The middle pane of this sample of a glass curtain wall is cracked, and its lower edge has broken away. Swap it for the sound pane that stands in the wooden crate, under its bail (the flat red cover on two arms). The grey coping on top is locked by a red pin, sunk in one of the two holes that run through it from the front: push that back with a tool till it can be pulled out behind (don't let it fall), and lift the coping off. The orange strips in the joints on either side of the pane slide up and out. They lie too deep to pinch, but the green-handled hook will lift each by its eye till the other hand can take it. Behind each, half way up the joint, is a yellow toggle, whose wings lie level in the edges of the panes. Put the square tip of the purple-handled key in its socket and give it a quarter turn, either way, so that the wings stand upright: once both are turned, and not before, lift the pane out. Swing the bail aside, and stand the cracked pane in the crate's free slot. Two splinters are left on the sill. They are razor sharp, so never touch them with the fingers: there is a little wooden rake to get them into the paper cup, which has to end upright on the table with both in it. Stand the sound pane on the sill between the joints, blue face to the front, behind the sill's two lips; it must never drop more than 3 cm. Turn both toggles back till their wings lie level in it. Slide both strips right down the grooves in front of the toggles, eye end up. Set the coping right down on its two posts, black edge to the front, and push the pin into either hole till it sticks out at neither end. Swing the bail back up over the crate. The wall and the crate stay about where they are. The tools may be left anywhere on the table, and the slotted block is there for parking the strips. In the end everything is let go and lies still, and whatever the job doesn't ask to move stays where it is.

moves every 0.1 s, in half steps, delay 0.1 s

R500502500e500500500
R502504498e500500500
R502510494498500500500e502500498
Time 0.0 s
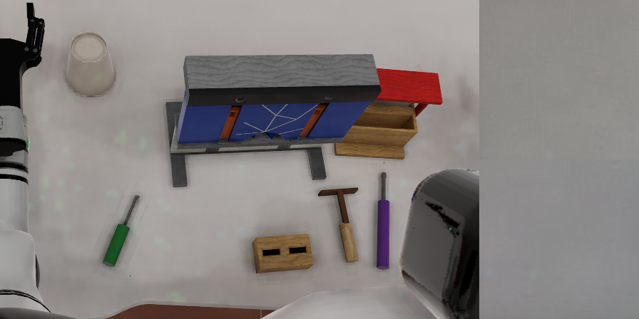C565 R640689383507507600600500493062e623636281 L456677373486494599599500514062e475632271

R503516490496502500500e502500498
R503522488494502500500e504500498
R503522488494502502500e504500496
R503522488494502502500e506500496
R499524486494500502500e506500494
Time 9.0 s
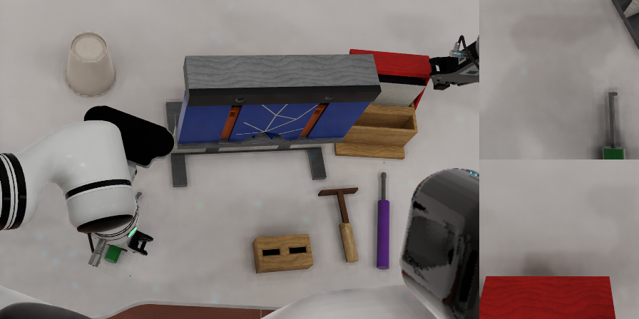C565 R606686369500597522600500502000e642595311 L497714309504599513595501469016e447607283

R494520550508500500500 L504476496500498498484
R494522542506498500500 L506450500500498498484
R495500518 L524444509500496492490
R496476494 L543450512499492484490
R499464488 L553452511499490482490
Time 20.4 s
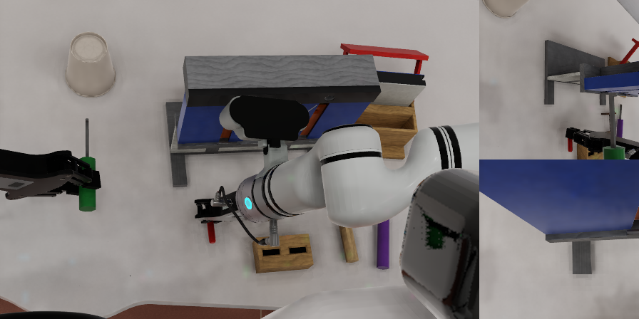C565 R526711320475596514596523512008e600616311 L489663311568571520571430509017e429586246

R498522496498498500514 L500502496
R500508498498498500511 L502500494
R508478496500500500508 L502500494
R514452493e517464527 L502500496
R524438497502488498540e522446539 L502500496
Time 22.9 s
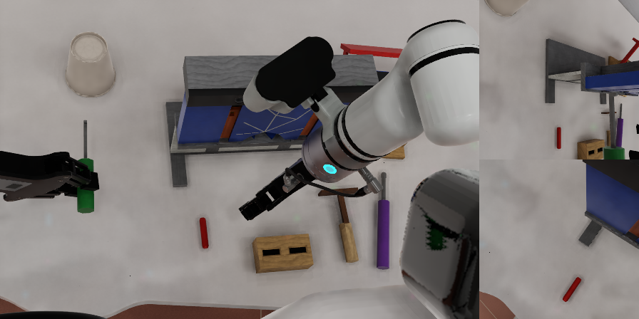C565 R540681318481598504573511567061e608586323 L489663311568571519571430509017e429586245

hold
R500486504500490498500
R500474510500482496500
R499454520502474494500
R501444524502468492500
R497438528504466492500
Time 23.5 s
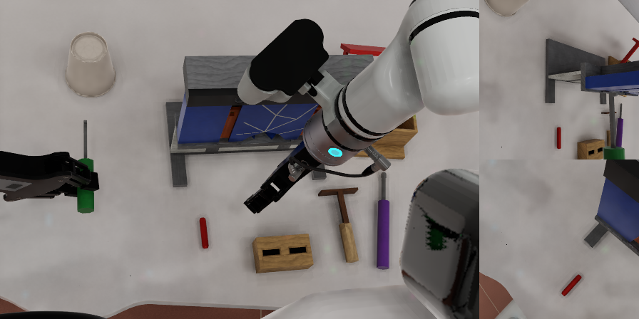C565 R540672320484599501558508581061e606582324 L489663311568571519571430509017e429586245

R499440528504466492500
R499440524502466492500
R499440524502466492500
R499440526502466492500
R499440526502466492500
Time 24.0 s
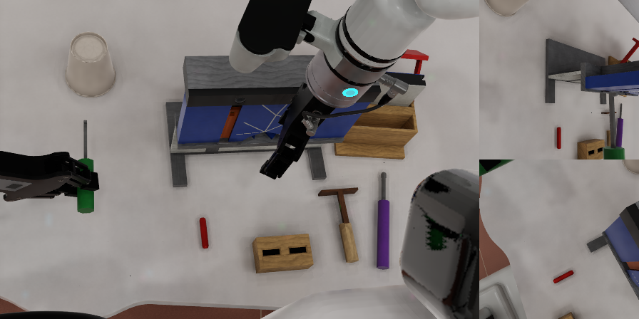C565 R539657326491600499528503596061e600573323 L489663311568571519571430509017e429586246

R500454536502466492500 L526504503
R500468546502464492500 L552508505
R505490552502472492500 L567508511
R502506550502478494500 L569508515
R507516552502478494500 L571506515
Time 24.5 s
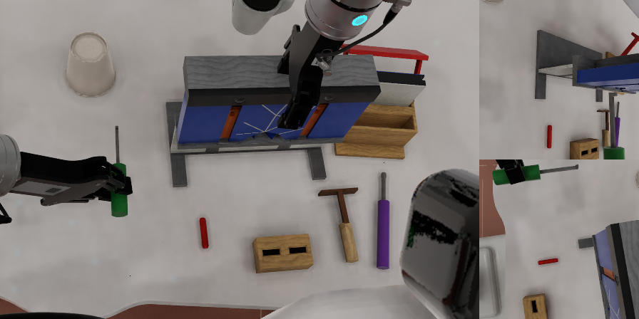C565 R540651338498600499498501600061e592569321 L501666311568571519570430511017e429588248

R506512534500486496500 L549502514
R503516522500494496500 L549504516506502502490
R503524520500492498500 L561508515
R503530524502492498500 L575504514
R503520516 L547500516
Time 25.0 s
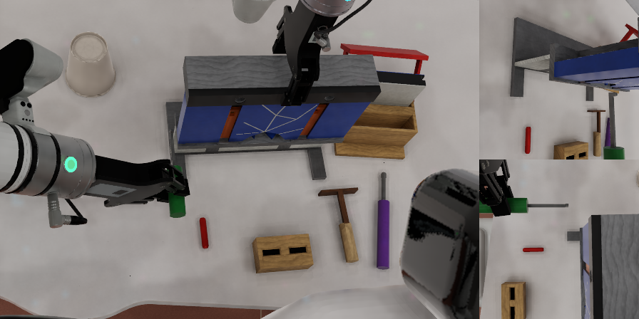C565 R541656346500600500488500599061e587572320 L516668313567571519571430511017e430591256

R502522504 L549500514
R500528500 L561508513
R502528500 L565502513
R502516500498498498460 L565500517506502500490
R502506502500498498460 L571504515e523516559
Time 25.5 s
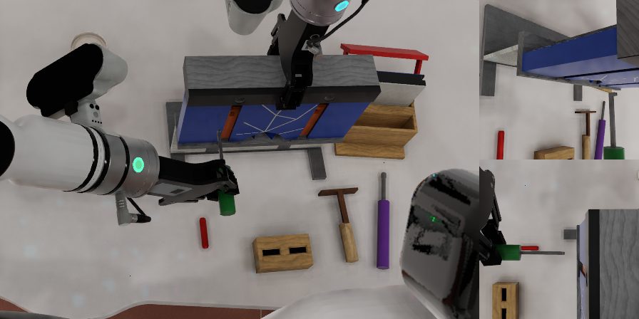C565 R541661347500600499487501599051e585575320 L530670315567572520571431512016e433594266

R502502500500500500460 L549498512506504498490e516508541
R502502500500500500460 L543496514508504498490
R502500500500500500460 L549504512
R502492500 L557504509
R502486500 L554502505
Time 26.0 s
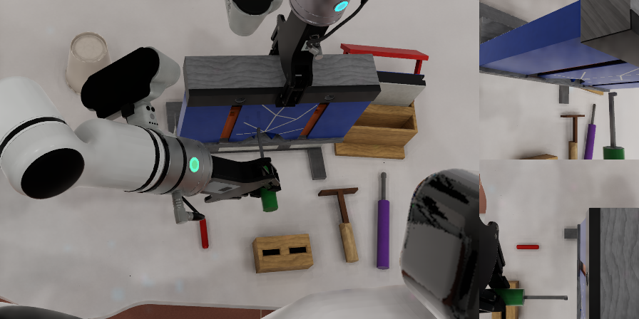C565 R541661347500600500486501599052e585575320 L542671317568571521570430510016e439600275

R500470500 L545502510
R500456500 L541502510
R528456501500512500490 L533502510
R554464503500520500490 L528502509
R554474507500516500490 L518500509
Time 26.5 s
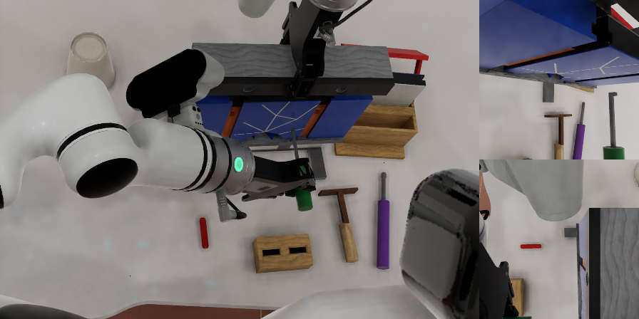C565 R546653346501600499494501600052e590571321 L551672318568571521570430509017e445607280

R556484505500518500490 L514500507
R566490501500524500490 L512502509
R578492504500526500490 L514502509502500502490
R548492506500516500490 L508500506
R548494504500518500490 L508498506
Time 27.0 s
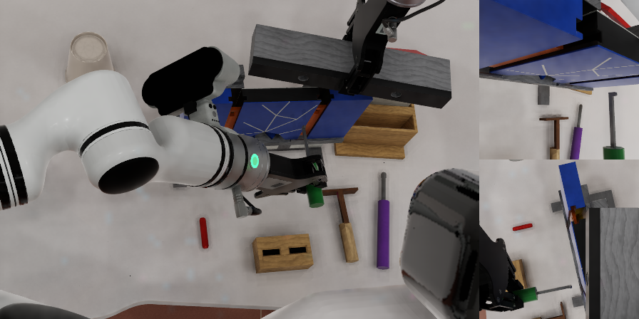C565 R560650347501600499511501599052e607569323 L554673320567571521571430509017e448609282

R560496499500524500490 L510500505
R578498502502526500490 L512500507
R576504500502526500490 L510500507
R574510496500528500490 L510500507
R568510497500526500490 L508500508502498500490
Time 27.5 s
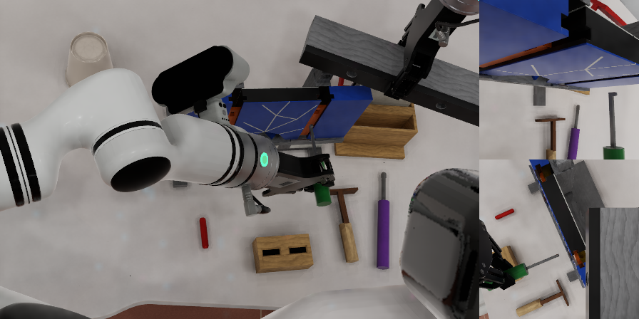C565 R577651347501600500533500594052e622569321 L557673320567571521571430509017e450610283

R564518493500526500490 L508500508
R566526491500530502490 L508500506
R564528491500526500490 L506500504
R564530493500526500490 L504500506
R564532489500528500490 L504500506
